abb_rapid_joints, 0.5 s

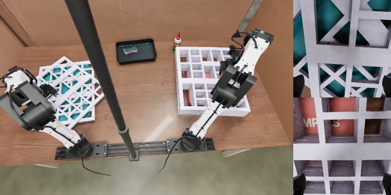R joints -40 116 115 -89 -4 -34, 307 -489 190, 6 0 -100, -9 -100 -1, 93. L joints 40 99 73 -60 -2 -11, 246 463 102, 4 6 -100, 78 -62 0, 93. Camera -162 -45 873, 47 -2 -88, -5 -100 -1
T_ROB_R: MoveAbsJ [-39.6,116.0,115.1,-89.1,-4.2,-34.4], vmax, fine, tool0;
T_ROB_R: g_MoveTo 92.8;
T_ROB_L: MoveAbsJ [40.0,99.3,72.6,-59.8,-1.9,-11.5], vmax, fine, tool0;
T_ROB_L: g_MoveTo 93.1;

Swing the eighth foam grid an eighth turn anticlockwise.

T_ROB_R: g_MoveTo 93.1;
T_ROB_L: MoveAbsJ [39.9,98.1,72.0,-60.6,-2.1,-11.1], vmax, fine, tool0;
T_ROB_L: g_MoveTo 93.2;
